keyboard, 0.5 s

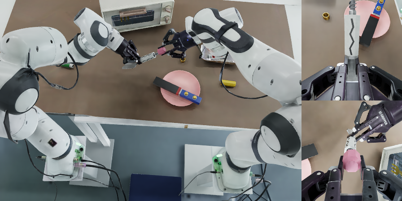R 70 906 616, -74 67 2, -48 -55 69, 28. L -36 997 618, 65 75 -13, -9 -10 -99, 17. Camera 1111, 2 92 38, 100 -2 0

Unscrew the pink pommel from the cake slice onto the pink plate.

R> x28 L> x17
